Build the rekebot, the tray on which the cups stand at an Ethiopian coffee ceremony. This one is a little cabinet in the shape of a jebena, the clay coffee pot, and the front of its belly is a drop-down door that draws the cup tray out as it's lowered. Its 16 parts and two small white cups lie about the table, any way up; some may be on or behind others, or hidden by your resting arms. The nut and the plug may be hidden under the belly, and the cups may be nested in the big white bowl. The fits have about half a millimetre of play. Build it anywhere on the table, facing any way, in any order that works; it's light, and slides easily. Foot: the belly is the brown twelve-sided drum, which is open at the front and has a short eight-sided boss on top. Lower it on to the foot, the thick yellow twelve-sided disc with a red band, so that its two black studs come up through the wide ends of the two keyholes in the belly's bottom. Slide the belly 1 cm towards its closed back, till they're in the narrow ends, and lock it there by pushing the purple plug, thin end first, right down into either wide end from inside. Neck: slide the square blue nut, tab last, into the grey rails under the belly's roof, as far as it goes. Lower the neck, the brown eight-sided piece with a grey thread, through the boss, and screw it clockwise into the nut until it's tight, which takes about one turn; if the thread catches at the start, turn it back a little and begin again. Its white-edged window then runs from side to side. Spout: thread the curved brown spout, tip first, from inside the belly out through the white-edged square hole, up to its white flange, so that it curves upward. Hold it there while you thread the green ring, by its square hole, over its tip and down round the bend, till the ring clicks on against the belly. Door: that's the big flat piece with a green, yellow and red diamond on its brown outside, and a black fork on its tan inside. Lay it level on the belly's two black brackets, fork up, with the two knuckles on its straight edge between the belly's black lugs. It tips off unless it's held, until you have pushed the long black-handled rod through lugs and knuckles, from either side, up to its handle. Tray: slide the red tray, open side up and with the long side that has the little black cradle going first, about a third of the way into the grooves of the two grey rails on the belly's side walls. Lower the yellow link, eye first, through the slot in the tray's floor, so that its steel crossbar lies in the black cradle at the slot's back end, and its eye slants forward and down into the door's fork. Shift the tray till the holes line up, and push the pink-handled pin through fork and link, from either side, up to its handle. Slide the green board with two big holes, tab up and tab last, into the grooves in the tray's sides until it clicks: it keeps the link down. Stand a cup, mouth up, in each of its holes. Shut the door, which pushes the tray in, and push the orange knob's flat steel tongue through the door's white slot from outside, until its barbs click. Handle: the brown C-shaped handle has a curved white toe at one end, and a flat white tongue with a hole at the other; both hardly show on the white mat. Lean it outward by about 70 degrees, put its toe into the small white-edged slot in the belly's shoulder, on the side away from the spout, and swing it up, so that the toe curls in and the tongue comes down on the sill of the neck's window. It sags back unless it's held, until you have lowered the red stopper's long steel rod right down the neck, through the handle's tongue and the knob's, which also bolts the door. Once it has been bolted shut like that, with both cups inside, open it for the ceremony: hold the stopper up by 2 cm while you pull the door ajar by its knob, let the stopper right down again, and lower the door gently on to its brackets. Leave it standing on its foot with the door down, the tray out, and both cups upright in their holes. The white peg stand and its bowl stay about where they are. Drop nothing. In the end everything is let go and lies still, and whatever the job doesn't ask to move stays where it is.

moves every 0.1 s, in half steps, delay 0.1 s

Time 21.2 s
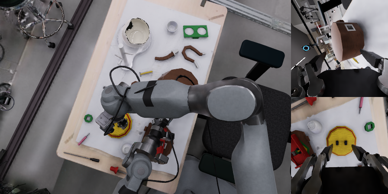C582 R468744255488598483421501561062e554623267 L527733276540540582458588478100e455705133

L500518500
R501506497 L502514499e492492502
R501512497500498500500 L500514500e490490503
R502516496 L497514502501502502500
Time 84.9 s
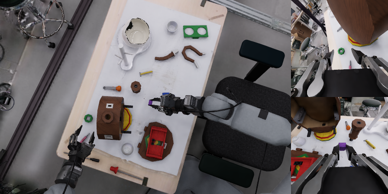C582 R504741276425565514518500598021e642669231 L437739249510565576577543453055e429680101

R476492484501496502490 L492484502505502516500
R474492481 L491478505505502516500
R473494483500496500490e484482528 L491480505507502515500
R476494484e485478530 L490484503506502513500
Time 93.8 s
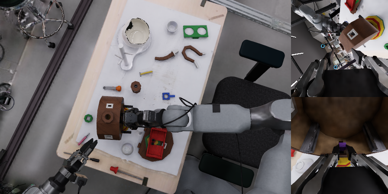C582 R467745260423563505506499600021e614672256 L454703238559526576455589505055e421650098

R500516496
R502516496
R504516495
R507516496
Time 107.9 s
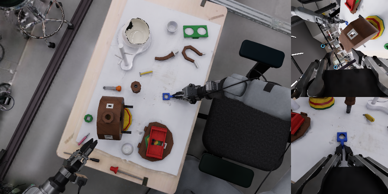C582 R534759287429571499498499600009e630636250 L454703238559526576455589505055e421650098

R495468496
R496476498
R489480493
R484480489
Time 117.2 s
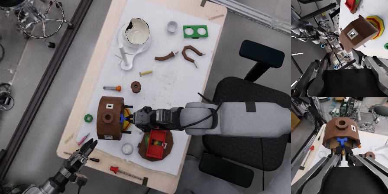C582 R481713258429570505506499600009e626645254 L454703238559526576455589505055e421650098

R492498502
R492498502
R489498502
R489500502
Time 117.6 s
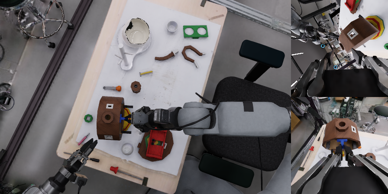C582 R480713258429570505506499600009e625647255 L454703238559526576455589505055e421650098

R489500502
R495498503
hold
hold
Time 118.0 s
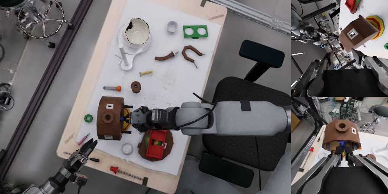C582 R478713258429570505506499600009e623648255 L454703238559526576455589505055e421650098

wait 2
R498500501500500500514
R498500501500500500509
R500500500500500500507
hold
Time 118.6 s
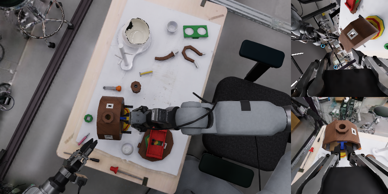C582 R478712258429570505506499600017e624648255 L454703238559526576455589505055e421650098

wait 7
R507500500500500516500
R513500499500500531500
R527514495500500531500
R525516492500500531500
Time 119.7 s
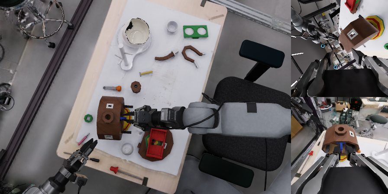C582 R479711259419558505506499600017e628642252 L454703238559526576455589505055e421650098

R526516493500500531500
R526516496501500532500
R519516500499500517500
R510516501498502501482
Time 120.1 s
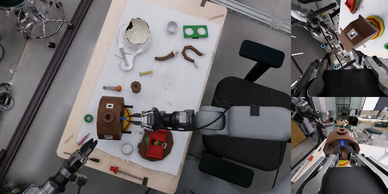C582 R483712258407537505505499600017e630636250 L454703238559526576455589505055e421650098

R499500503500500500482
R499498498500500500490
hold
hold
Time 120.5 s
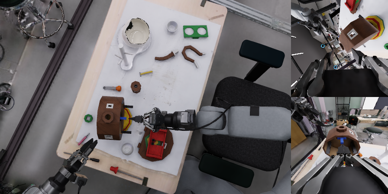C582 R483713258407537506506500600000e630636250 L454703238559526576455589505055e421650098

hold
R491500501
R487500501
R484498500
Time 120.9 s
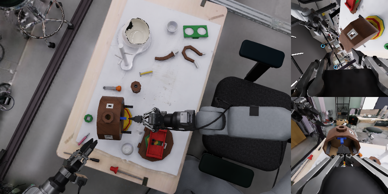C582 R483713258407538506506500600000e630637250 L454703238559526576455589505055e421650098

R486498504
R488498503
R488498503
R489498502
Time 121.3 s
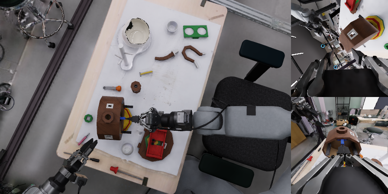C582 R480713258407537506506500600000e629639251 L454703238559526576455589505055e421650098

R489498502
R489500502
R488498503
R488498503
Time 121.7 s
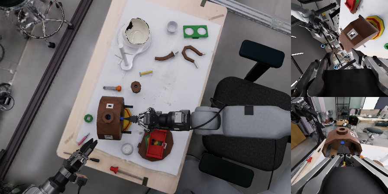C582 R478713258407537506506500600000e628641252 L454703238559526576455589505055e421650098

R490498503
R492500502
R489500502
R489498502
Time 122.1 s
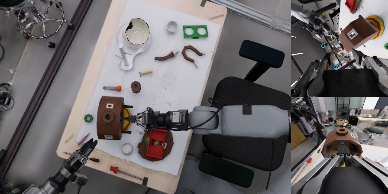C582 R477713258407537506506500600000e628642252 L454703238559526576455589505055e421650098

R489498502
R490498503
R494498501
R497498502
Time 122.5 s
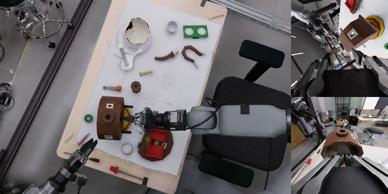C582 R475713258407537506506500600000e627644253 L454703238559526576455589505055e421650098

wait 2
R510500501
R523500500
R531502497
R531504493
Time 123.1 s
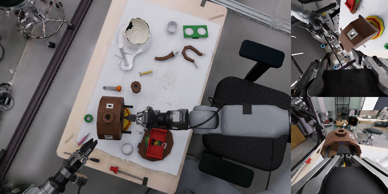C582 R478712259407537506506499600000e628642252 L454703238559526576455589505055e421650098

R527502495500498500500
R522502501512486497500
R515498510523478495500
R510496524527478495540
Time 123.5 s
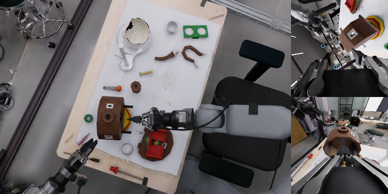C582 R482712258407538501499494600000e630637250 L454703238559526576455589505055e421650098

R506496525528476497540
R506496525528476497540
R503496524528476497528
R502496522528474497516
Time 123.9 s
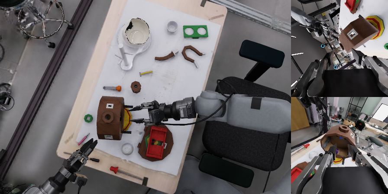C582 R484712262409542493480473594043e630637250 L454703238559526576455589505055e421650098

R502498522528474497508
R503498524528476497500
R504498521527476495500
R503498520527476495500
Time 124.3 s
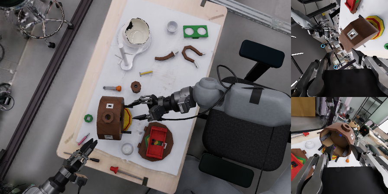C582 R485713265413547484461456581055e629640251 L454703238559526576455589505055e421650098

R501498521528476497500
R501500521528474497500
R504500521528474497500
R502500522528476497500
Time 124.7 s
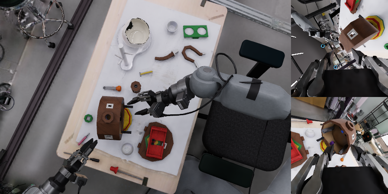C582 R486713268419554479445442561055e627644253 L454703238559526576455589505055e421650098

R503502520528476497500
R501504518527474498500
R503504520526474496500
R501504521527476495500
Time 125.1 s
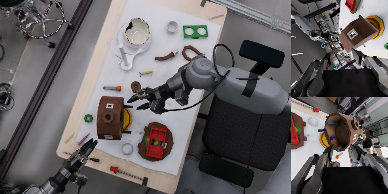C582 R487715272425562476434434536055e623649255 L454703238559526576455589505055e421650098

R501502521528476497500
R503504517528474497500
R503506517528474497500
R501506518526474496500
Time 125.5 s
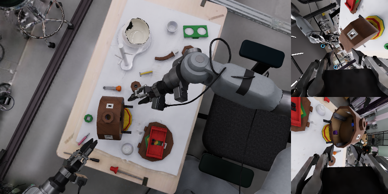C582 R488716276432569476428432509055e620652258 L454703238559526576455589505055e421650098

R503506517527474495500
R503506520528476497500
R503506517528474497500
R502508515527474495500
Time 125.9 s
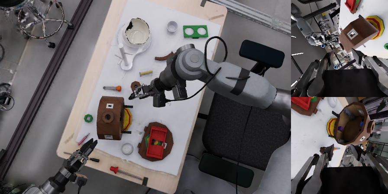C582 R489718280439576479426435480055e616655259 L454703238559526576455589505056e421650098

R502508515527474495500
R501510513530480496500
R506506506514482496500
R505506504514482496500e484392512
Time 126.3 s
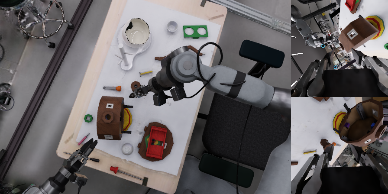C582 R489720283444582486429444457055e613651261 L454703238559526576455589505056e421650098

R509506511510482497500e471366510
R515510521519476493500e460354508
R526512535530470491500e464366503
R537514550540468489500e475390497
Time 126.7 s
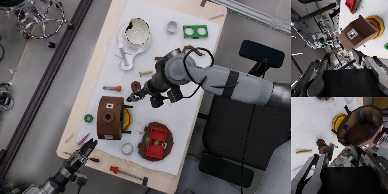C582 R486721281445582485434446447055e609638263 L454703238559526576455589505056e421650098

R540514551542468488500e484422493
R523508523522482494500
R508510505514486496500
R505514509518484496500
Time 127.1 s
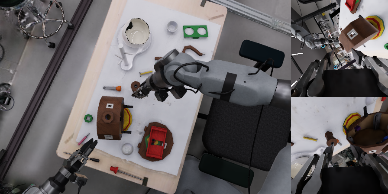C582 R490723288452587495444464426055e605625263 L454703238559526576455589505056e421650098

R503512505515484498500e484472500
R502512503514484496500e480464498
R508512509516486495500
R505512504514488496500
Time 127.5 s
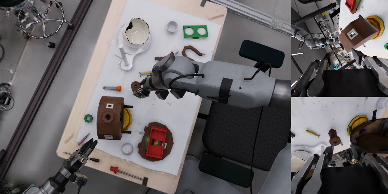C582 R491725290454589500452475416055e603621263 L454703238559526576455589505056e421650098

R505512504512488497500e482470497
R504510502511488498500e476460496
R509510506510490497500
R508512505510492497500
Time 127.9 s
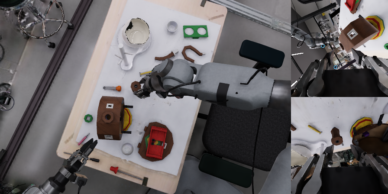C582 R491727292455589505460484410055e599616263 L454703238559526576455589505056e421650098

R504510502510492497500e479470496
R503510501510490497500e474462495
R507508503508492498500
R508510502506494499500
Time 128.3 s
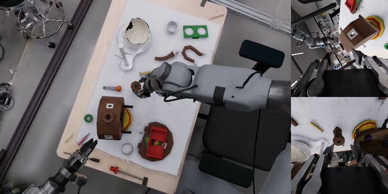C582 R491728293456589508466492406055e596611262 L454703238559526576455589505056e421650098

R504510502508492498500e481476495
R504510502508492498500e474470495
R508510505510492497500
R508512505510492497500
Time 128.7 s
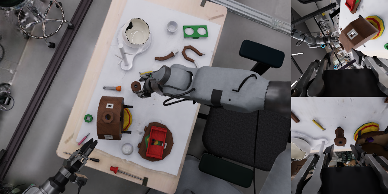C582 R491729294456589511470497405055e593608261 L454703238559526576455589505056e421650098

R503508501505494497500
R503504498
R504502500e492490498
R504502500e493490497
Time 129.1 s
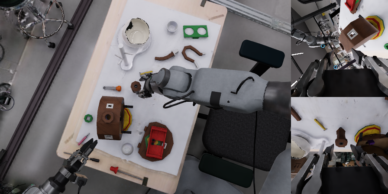C582 R492730294456589512473500404055e592608261 L454703238559526576455589505056e421650098

hold
hold
hold
R498508501
R495514503
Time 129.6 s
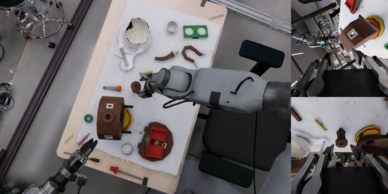C582 R492730294457589512474500404055e591607261 L454703238559526576455589505056e421650098

R493514504
R493512504
R495510503
R498510504500502500500
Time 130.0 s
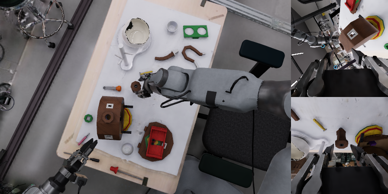C582 R490733295457589512474500404055e588607262 L454703238559526576455589505056e421650098

R496510505
R498508504e486494499
R497506502e486494499
R499508503
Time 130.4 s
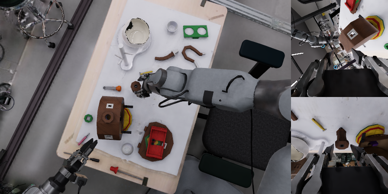C582 R490734295457589512473500404055e587607262 L454703238559526576455589505056e421650098

R498510504
R497510502
R496510500
R496508500
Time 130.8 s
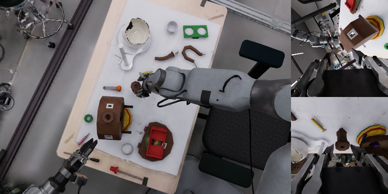C582 R489736295457589512473500404055e585608263 L454703238559526576455589505056e421650098

R495508503
R495508503
R498508504
R499504503501500502460
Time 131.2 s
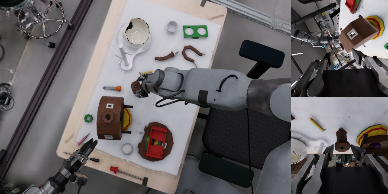C582 R488738295457589512473500404055e584608263 L454703238559526576455589505056e421650098

R499502503501500502460
R502502499500500500460
R502502499500500500460
R502502499500500500460
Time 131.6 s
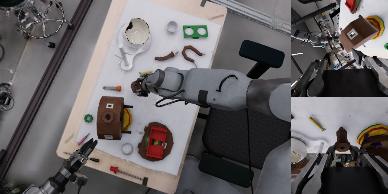C582 R488738296456589513473500404044e583609263 L454703238559526576455589505056e421650098

R502502499499500498460
hold
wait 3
R503490501
R503478501
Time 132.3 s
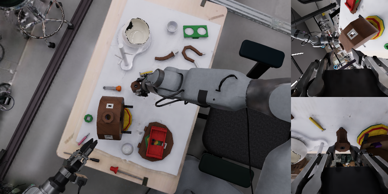C582 R488738296457589512473500404044e583608263 L454703238559526576455589505056e421650098

R498468501
R497468499
R499478498
R500490500
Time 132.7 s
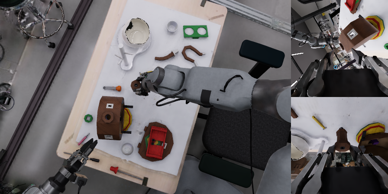C582 R488732296457589512473500404044e585606262 L454703238559526576455589505056e421650098

hold
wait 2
R491484501e495490496
R469446500503500501490e475458482
R440394501508498502490e453418458
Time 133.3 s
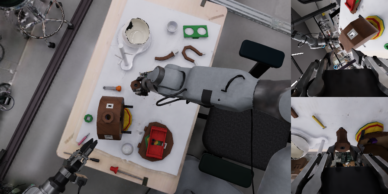C582 R487730295457589512473500404044e584603260 L454703238559526576455589505056e421650098

R426348501513498502490e441388430
R426322501515502502490e442376404
R433310498518504506490e451378385
R447322495518506506490e462394380
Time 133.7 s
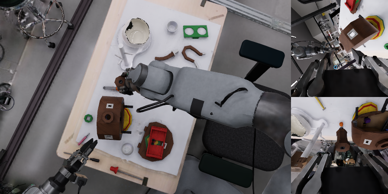C582 R473700293456588518472506404044e573583246 L454703238559526576455589505056e421650098

R464356494516506504490e475422393
R478408495512504504490e486454431
R496462500505502501490e497482472
R502492503
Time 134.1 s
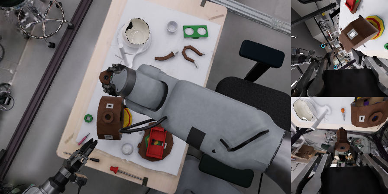C582 R466675292454584527468513406044e568568228 L454703238559526576455589505056e421650098

hold
hold
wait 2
R487510433492494498490e494492483
R474530312475484494490e485476453
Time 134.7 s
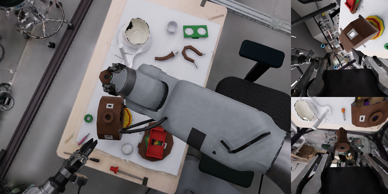C582 R466675290454585526468512406044e568567227 L454703238559526576455589505056e421650098

R481538280471482492490e483474445
R497524380486488492490e493486469
R505508474
hold
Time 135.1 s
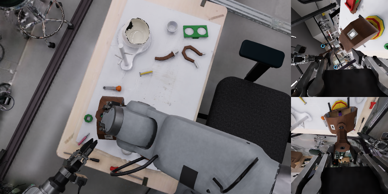C582 R463680260456589511477500403044e565564220 L454703238559526576455589505056e421650098

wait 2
R500502500
R501506497
R501510497
R501512497
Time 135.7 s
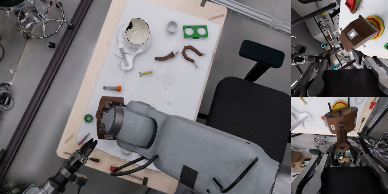C582 R463680260456589511477500403044e565564220 L454703238559526576455589505056e421650098

R502510499
R500506500
Re507504508
Re507504508
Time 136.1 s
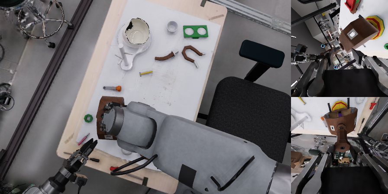C582 R463682260456589511477500403044e565565221 L454703238559526576455589505056e421650098

hold
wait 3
R502504499
R502508499
R501508497
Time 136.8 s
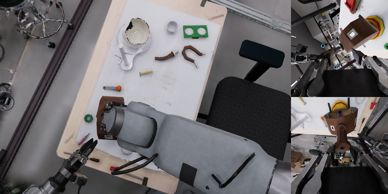C582 R463682260456589511477500403044e565565222 L454703238559526576455589505056e421650098

R500508500
R498508501
R500506500
R500510500
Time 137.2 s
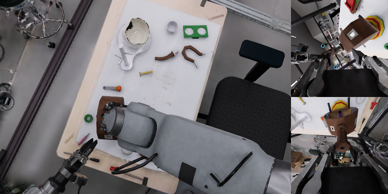C582 R463683260456589511477501403044e565565222 L454703238559526576455589505056e421650098

R500514500
R502514499e503506512
R505512497e505506511
R507512496
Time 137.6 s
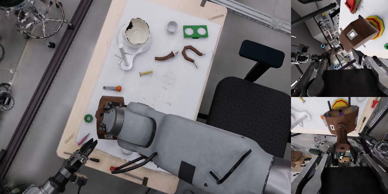C582 R462683261455589511477501403044e565566223 L454703238559526576455589505056e421650098

R507512496
R507512496
R507512496
R508512498
R508512498
R508512498
R508512498
R508512498
R508512498
R508512498
R508512498
R508504498501500502490
R508498498500500504490
R508492498500500504490
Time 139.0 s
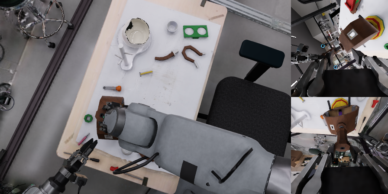C582 R462683260454588511477501403044e566566223 L454703238559526576455589505056e421650098

R505484501500502504490
R501482502
R499484503
R500494500
